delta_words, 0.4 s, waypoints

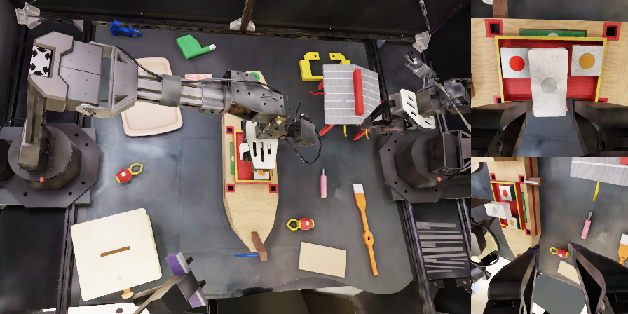R 409 632 302, -53 85 3, 85 53 3, 32. L 158 739 271, 0 100 0, 5 0 -100, 35. Camera 861, 17 93 32, 98 -18 0

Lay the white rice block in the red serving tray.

R down 1 tipaway 0 open 1 L right 2 up 3 near 1 cw 1 close 35
